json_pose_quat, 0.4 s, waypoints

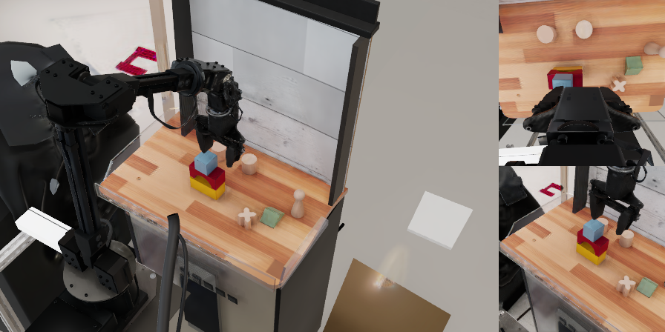R 287 -16 118, -1 2 -100, -9 -100 -2, 50. Camera -285 -423 843, 58 35 -74, 52 -85 0
{"arm": {"position": [0.287, -0.016, 0.118], "rotation": [0.008, -0.999, 0.044, 0.005], "gripper": 0.050}}

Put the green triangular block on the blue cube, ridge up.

{"arm": {"position": [0.290, -0.102, 0.090], "rotation": [0.002, -0.997, 0.076, 0.002]}}
